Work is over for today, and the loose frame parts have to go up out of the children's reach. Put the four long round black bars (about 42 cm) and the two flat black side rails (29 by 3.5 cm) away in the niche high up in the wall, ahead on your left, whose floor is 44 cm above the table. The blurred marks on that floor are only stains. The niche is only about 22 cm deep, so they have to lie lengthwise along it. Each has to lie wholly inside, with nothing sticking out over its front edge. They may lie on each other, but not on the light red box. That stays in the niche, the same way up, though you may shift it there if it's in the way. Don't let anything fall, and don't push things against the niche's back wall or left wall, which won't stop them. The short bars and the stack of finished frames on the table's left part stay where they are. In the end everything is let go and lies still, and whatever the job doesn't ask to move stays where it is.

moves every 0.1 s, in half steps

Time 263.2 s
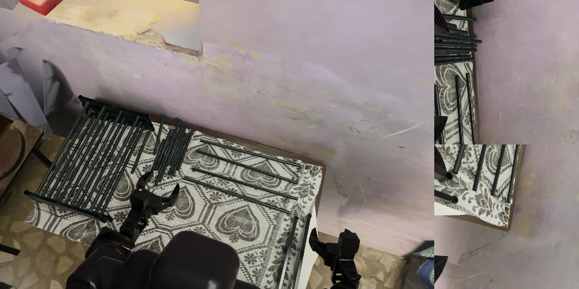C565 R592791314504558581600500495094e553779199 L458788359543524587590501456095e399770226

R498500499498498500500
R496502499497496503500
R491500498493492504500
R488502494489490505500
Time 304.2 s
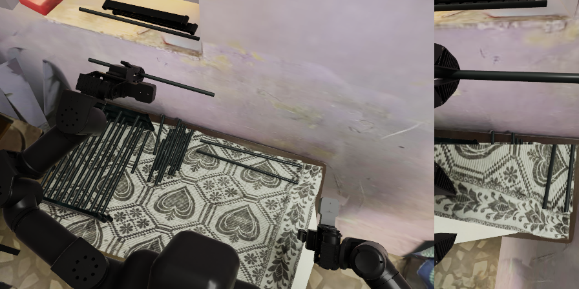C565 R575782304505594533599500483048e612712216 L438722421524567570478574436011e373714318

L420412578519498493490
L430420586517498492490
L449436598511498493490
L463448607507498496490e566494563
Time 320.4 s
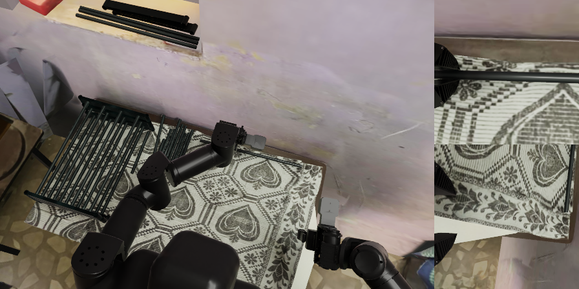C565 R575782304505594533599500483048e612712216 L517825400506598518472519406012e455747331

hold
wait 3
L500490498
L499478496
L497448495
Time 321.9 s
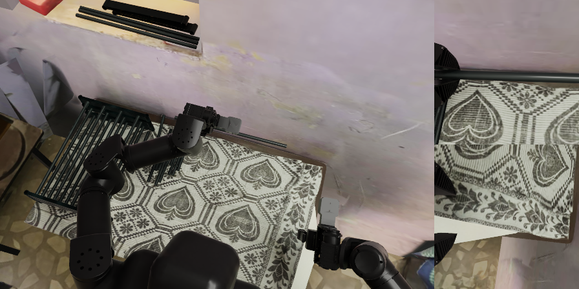C565 R575782304505594533599500483048e612712216 L492782405512593536473538411012e418737338

L408398536523502493490
L408398536524502490490
L408398536524502490490
L407402534523502493490
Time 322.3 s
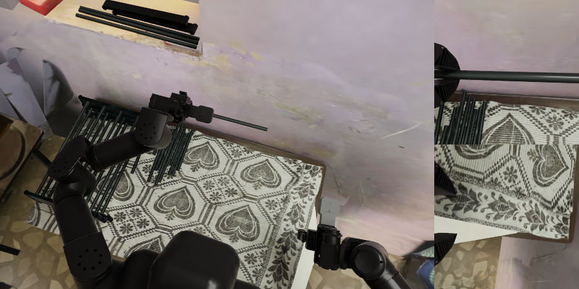C565 R575782304505594533599500483048e612712216 L473763413517585550474553419012e399732334

L407402534523502493490
L405400534523500493490
L403400535523500493490
L405402534525500492490
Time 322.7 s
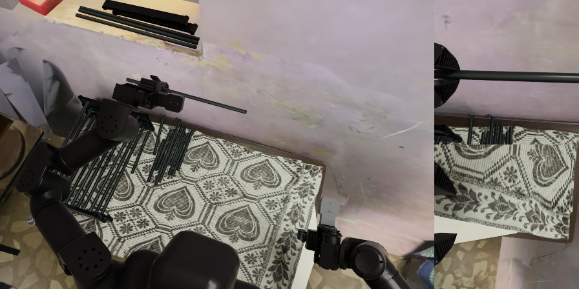C565 R575782304505594533599500483048e612712216 L454743420522575563477567429012e383726326

L403402535525500492490
L403402535523502493490
L398402536523500493490
L398402540521498491490
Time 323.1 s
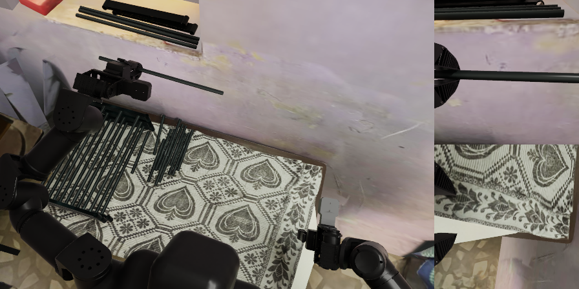C565 R575782304505594533599500483048e612712216 L435724427527562573479578441012e373721318

L403406541521498491490
L408408556521498493490
L415414567521500493490
L439432588517500494490
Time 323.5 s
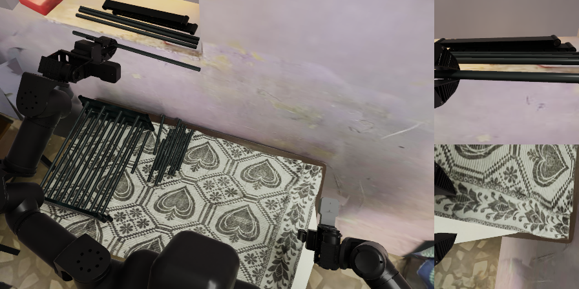C565 R575782304505594533599500483048e612712216 L419707439530550581482587453012e374717318

L454446601515498494490
L486470606509498494490
L498488605505498495490
L512510586
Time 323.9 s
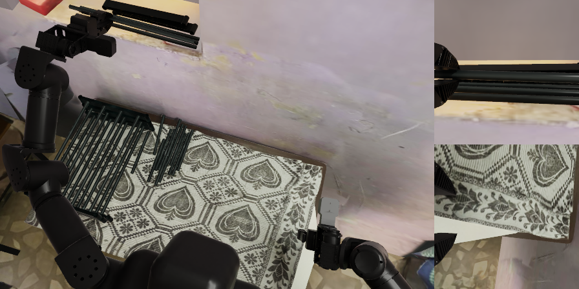C565 R575782304505594533599500483048e612712216 L417703459532544584485590459012e388714331

L509526564
L504530536498498500514
L502526516498498500508
L497512507500500500506
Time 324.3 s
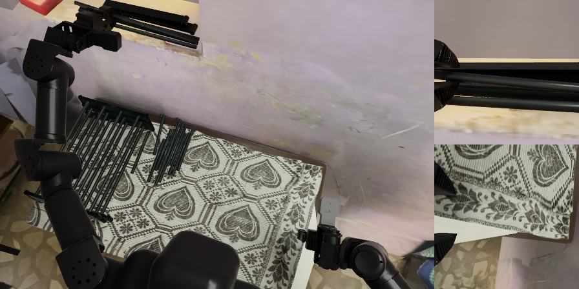C565 R575782304505594533599500483048e612712216 L418708466531544584486590459019e396711335

L500508502
hold
hold
hold
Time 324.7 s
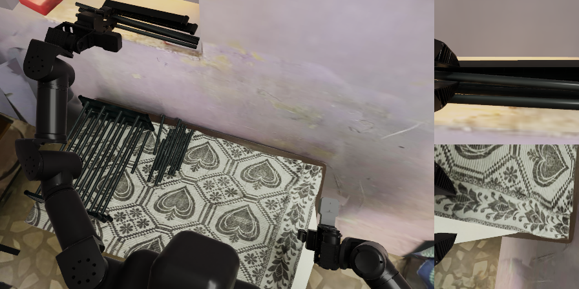C565 R575782304505594533599500483048e612712216 L418708466532544584485590458019e397711336

hold
L498500500499496502500
L498500500497494505500
L502500500493490512500
L502500500488484517500
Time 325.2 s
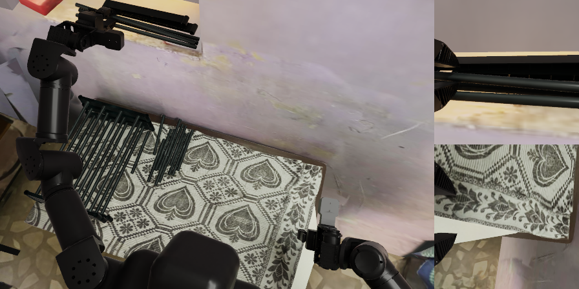C565 R575782304505594533599500483048e612712216 L417709466523550584483587453019e398710336

L512492499485480522500
L510492498483476524500
L510492498485480522500
L506494499488482517500
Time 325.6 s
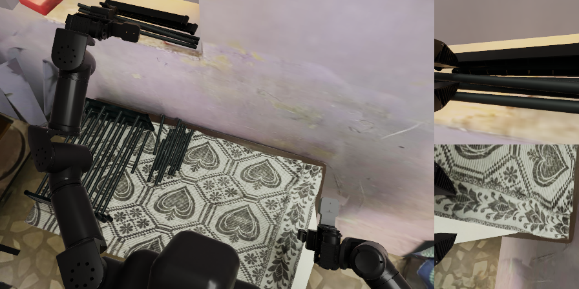C565 R575782304505594533599500483048e612712216 L418709466502561579478577441019e405705339

L498496500493486512500
L500496500496492507500
L496498499497494503500
hold
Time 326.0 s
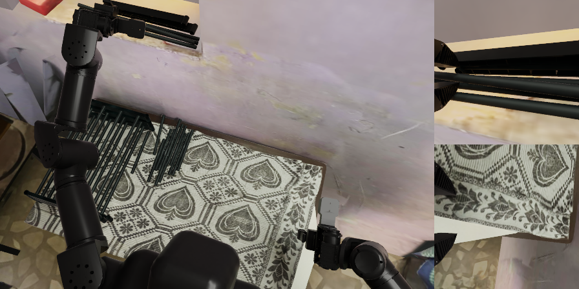C565 R575782304505594533599500483048e612712216 L418708466495564577478574437019e410702340

hold
hold
hold
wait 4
L498498492
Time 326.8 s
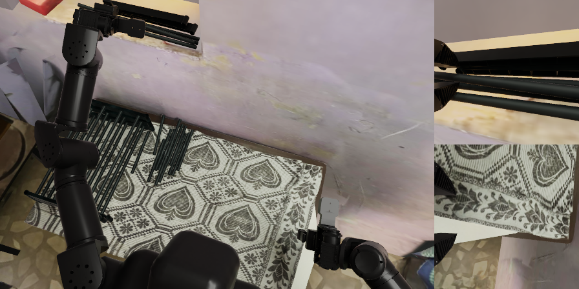C565 R575782304505594533599500483048e612712216 L418708465495564577478574437019e409703339

L494496483
L489492462
L485490444
L485492417508504498516
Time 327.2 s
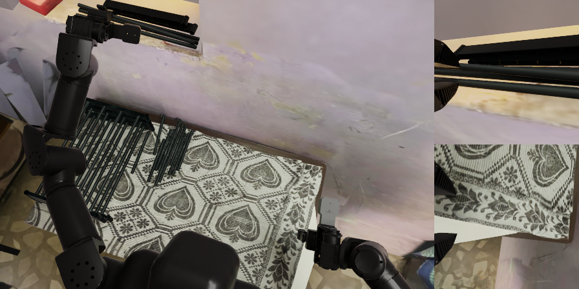C565 R575782304505594533599500483048e612712216 L414706456494563577479575437021e397708335

L487498398512504497516
L486502388512504497526
L492502387510506498518
L490502404508504498520
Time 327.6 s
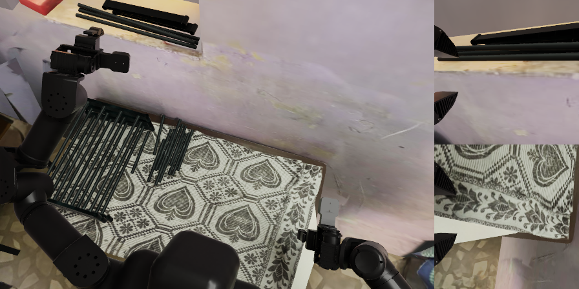C565 R575782304505594533599500483048e612712216 L411706435497558582480580443047e377716322

L492502422508502500512
L498504447506502501510
L500502465502502500506
L500502484
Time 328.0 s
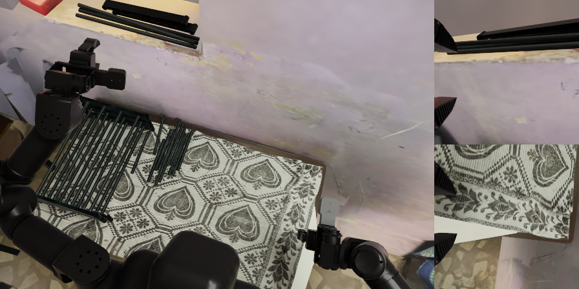C565 R575782304505594533599500483048e612712216 L410706425498555583480582446058e369716313

L499500494
hold
hold
hold
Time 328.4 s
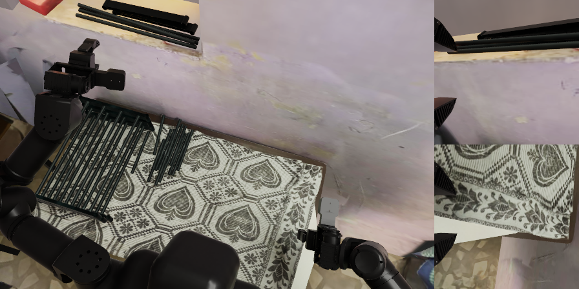C565 R575782304505594533599500483048e612712216 L409707425498555583480582446059e369716313

hold
hold
hold
hold
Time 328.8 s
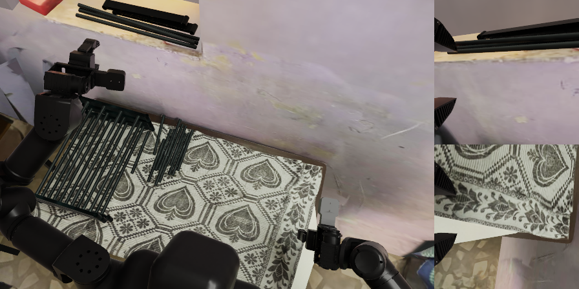C565 R575782304505594533599500483048e612712216 L409706425498555583480582446059e369716312

hold
hold
hold
hold
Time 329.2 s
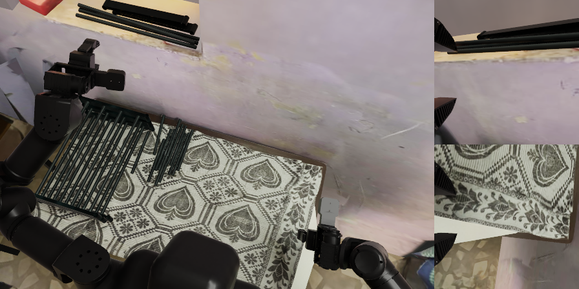C565 R575782304505594533599500483048e612712216 L409706425498555583480582446059e369716312

done
